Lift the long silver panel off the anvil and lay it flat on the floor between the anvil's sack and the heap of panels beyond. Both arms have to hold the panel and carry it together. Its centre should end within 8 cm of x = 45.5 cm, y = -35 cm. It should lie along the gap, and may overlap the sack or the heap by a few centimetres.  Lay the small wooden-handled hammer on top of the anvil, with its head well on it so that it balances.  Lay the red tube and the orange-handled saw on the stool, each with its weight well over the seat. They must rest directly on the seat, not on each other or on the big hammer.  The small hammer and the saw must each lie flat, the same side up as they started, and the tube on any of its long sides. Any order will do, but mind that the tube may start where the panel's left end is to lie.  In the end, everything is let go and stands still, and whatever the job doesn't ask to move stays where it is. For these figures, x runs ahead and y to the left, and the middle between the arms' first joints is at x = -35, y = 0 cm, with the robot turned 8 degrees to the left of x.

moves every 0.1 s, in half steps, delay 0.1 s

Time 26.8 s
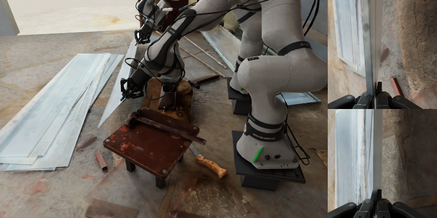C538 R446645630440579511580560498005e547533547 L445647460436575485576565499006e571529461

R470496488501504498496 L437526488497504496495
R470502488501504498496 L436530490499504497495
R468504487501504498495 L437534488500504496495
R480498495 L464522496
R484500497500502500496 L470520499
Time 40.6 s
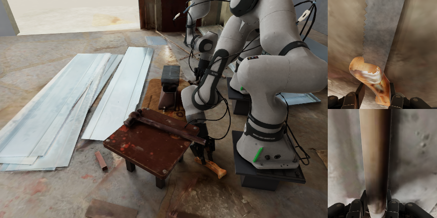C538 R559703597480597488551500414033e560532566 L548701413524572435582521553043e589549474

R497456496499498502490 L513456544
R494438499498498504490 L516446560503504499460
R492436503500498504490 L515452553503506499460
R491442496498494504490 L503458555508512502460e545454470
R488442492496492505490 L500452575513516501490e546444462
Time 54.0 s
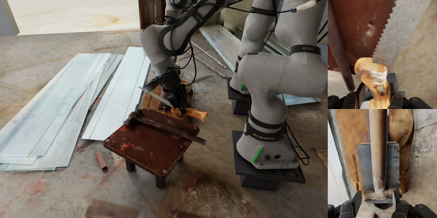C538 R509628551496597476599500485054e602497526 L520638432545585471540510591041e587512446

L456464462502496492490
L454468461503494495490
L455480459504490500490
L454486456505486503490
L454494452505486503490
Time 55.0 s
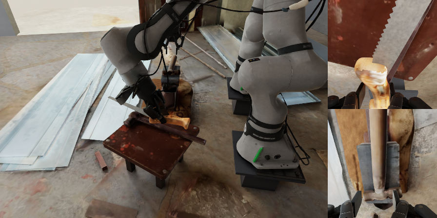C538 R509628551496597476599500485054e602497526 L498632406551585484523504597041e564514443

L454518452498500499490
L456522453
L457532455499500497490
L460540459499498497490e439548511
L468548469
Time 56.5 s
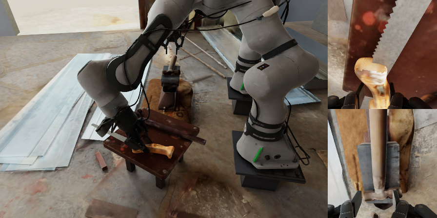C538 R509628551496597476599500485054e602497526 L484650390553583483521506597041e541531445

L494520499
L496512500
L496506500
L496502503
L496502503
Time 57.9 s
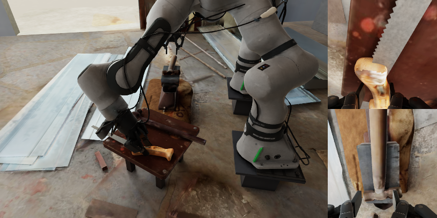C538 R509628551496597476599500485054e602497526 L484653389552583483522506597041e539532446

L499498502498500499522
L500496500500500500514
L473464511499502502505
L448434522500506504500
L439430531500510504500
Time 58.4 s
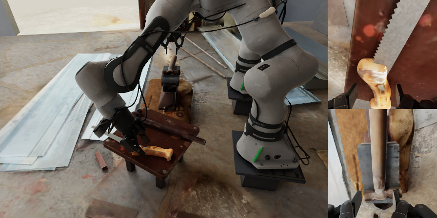C538 R509628551496597476599500485054e602497526 L478647392550584482524507597063e540532446

L450454527500512504500
L450478527497516507500
L445478532498520510500
L444482535498522510500
L444488534498522510500e506514520
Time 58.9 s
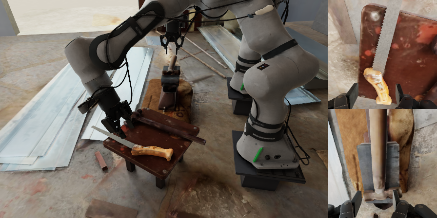C538 R509628551496597476599500485054e602497526 L463638400541588474539509592063e541531446

L441494532498524510500e503520521
L441498536497524512500
L443502537498522510500
L443504537498522508500
L442510535499520506500
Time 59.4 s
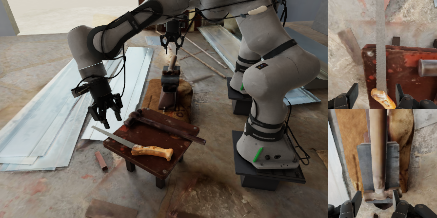C538 R509628551496597476599500485054e602497526 L448637409526590465556515581063e541535450

L441514536499520506500
L443516537500518504500
L443518537500518504500
L443522537501518503500
L443524537502516501500
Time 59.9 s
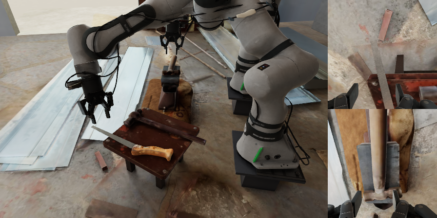C538 R509628551496597476599500485054e602497526 L433642419516591462569517570063e536543451

L445528536500514500500
L448532535501514498500
L454544532501514498500
L459550527501514498500e469558494
L469560519501512498500
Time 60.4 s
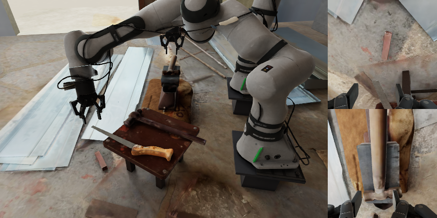C538 R509628551496597476599500485054e602497526 L421652427511591461578516560063e528554449

L477564516499510497500
L486564507499506497500
L490564502500506496500
L496568498500504496500
L498568499499504497500
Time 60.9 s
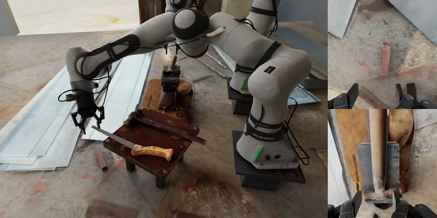C538 R509628551496597476599500485054e602497526 L418669428513590459583513555063e523567447

L502562496499502497500
L504550497
L504538497499502497500
L500520500
L502516501
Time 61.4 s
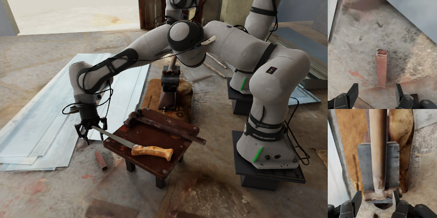C538 R509628551496597476599500485054e602497526 L420682427514590458584512553063e521575445

L503516499
L504520497
L501520498498500499500
L501514498e498518499
L500512500
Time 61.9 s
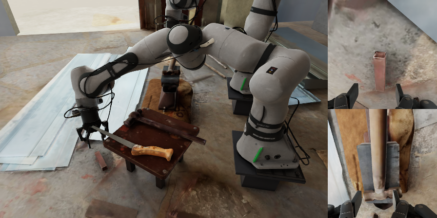C538 R509628551496597476599500485054e602497526 L420686426515589457584511553063e520577445

L503512499
L502510501
L502506501
hold
hold
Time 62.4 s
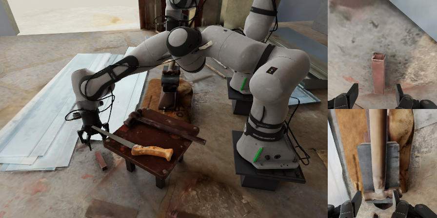C538 R509628551496597476599500485054e602497526 L421688425515589457584511553063e520579445

hold
hold
hold
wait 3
L502522490
L504540482
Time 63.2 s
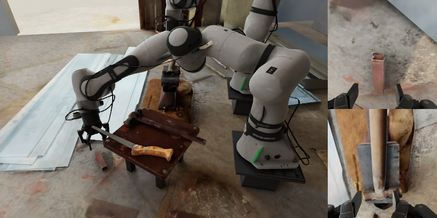C538 R509628551496597476599500485054e602497526 L421689425515589457584511553063e520580445

L503548479501500498500
L501536485
L498522490
L502520492
L503522495
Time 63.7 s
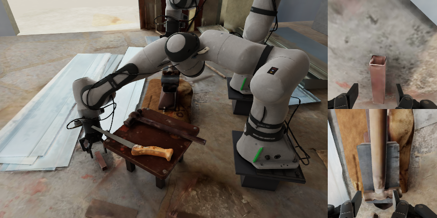C538 R509628551496597476599500485054e602497526 L422697421516589457584511553063e519584443

L501518494
L499514493
L501514494
L499512497
L498510499500498500460
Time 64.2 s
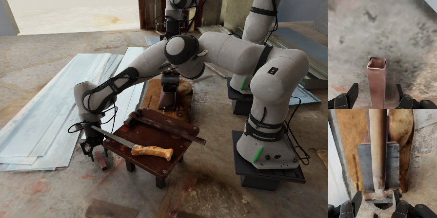C538 R509628551496597476599500485054e602497526 L423701419516589457584511553063e519586442

L498508499500498500460
L501508498500500500460
L500504500500500500460
L499502502500500500460
L500500500500500500469
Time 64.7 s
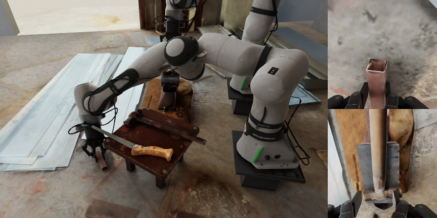C538 R509628551496597476599500485054e602497526 L423702419516589457584511554026e519586442

L500502500500500500475
L500502500500500500475
L494458522500500500475
L491414542
L497382558500496500490
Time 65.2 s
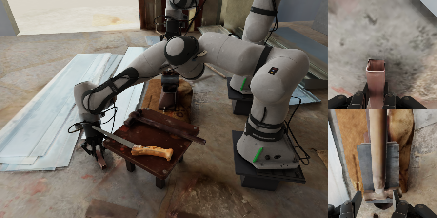C538 R509628551496597476599500485054e602497526 L421695423515590458584511553025e520583444

L509388555499494502490
L518408551500496504490
L524408553500494504490
L534396545500494504490
L538392531498496504490
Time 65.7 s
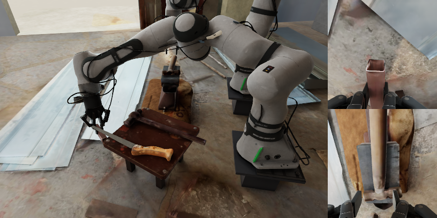C538 R509628551496597476599500485054e602497526 L425667439514590460580513558025e528565452

L546394502
L550396484496498498490
L551402458495500496490e555436519
L552406445494502493490e555442515
L552430450495500496490
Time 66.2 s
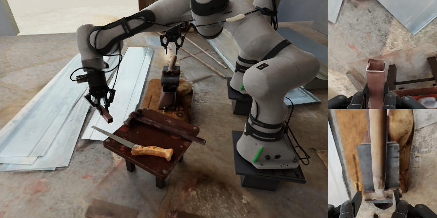C538 R509628551496597476599500485054e602497526 L436641433516589457580514558025e540547457

L552448460499496497490
L551462462500494496490
L553468463500492496490
L560478466503486495490
L564484468504484495490
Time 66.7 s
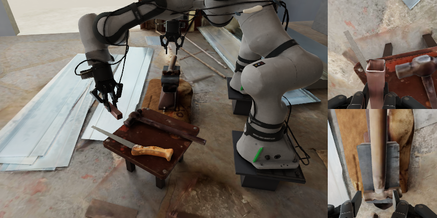C538 R509628551496597476599500485054e602497526 L450631423523588459576511565025e549537457

L566494472504482495490
L567500476506480496490
L567506479506480496490
L567506476506478496490e527482499
L567508476506478496490e529484500
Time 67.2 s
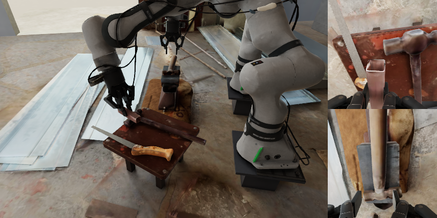C538 R509628551496597476599500485054e602497526 L467632416533589469562504578025e555530455

L567512479505480498490
L556526480505486503490
L545538484508492506490
L527550490505496504490
L511548494
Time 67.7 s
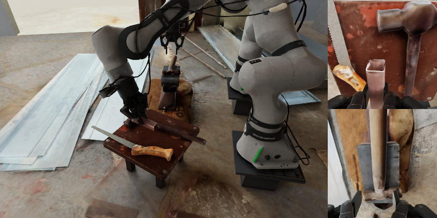C538 R509628551496597476599500485054e602497526 L480640411535591478552500585025e560527456

L500542500
L499524497
L498518499
L499518502
L500524500
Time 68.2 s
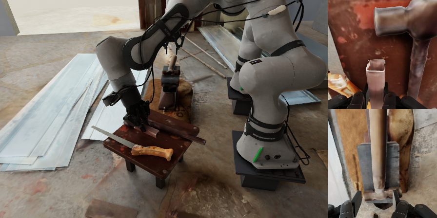C538 R509628551496597476599500485054e602497526 L480647412535591478552501585025e558529457

L499520497
L499514497
L500514500
L500516500
L500516500502500501490
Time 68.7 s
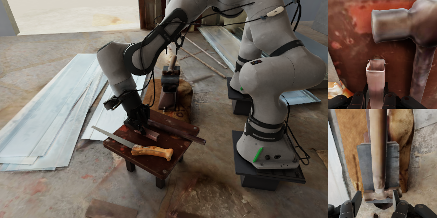C538 R509628551496597476599500485054e602497526 L480651411535591477552501585025e557531457

L499508497
L499502497
hold
hold
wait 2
L500498500500500500522
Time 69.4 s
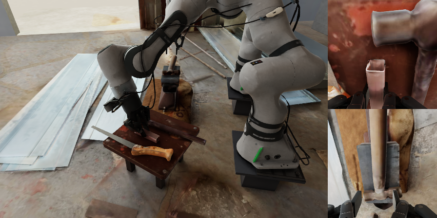C538 R509628551496597476599500485054e602497526 L480652411535591478552500585025e556532458

L500498500500500500522
L499496502500500500522
L499494502500500500514
L484454510500500500505
L469416519
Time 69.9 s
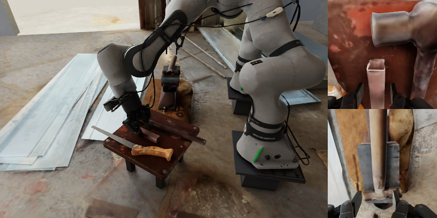C538 R509628551496597476599500485054e602497526 L479650412535591478553501585047e557530457

L461392526
L466398521
L482448509
L496486503
L505510498
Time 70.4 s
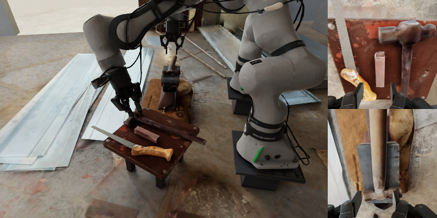C538 R509628551496597476599500485054e602497526 L472631416535591479552500585047e558526454

L498506499
hold
hold
hold
hold
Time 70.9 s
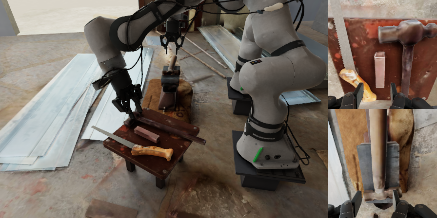C538 R509628551496597476599500485054e602497526 L472631416535591478552500585047e558526454

hold
hold
hold
hold
hold
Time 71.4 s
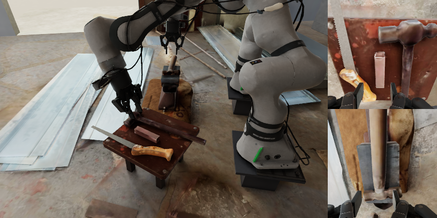C538 R509628551496597476599500485054e602497526 L472631416535591478552500585047e558526454

hold
hold
hold
hold
hold
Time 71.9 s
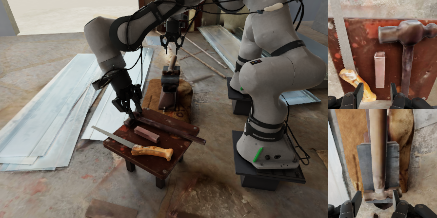C538 R509628551496597476599500485054e602497526 L472631416535591478552500585047e558526454

done
